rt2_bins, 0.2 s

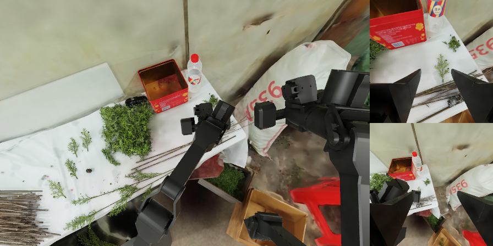R 330 -315 340, 74 -2 -67, -3 -100 0, 86. L 432 -160 102, 61 -8 -79, -15 -99 -1, 62. Camera 149 -3 769, 40 -11 -91, -28 -96 0

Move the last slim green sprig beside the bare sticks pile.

0 128 128 128 128 128 128 0 124 125 128 128 129 127 68
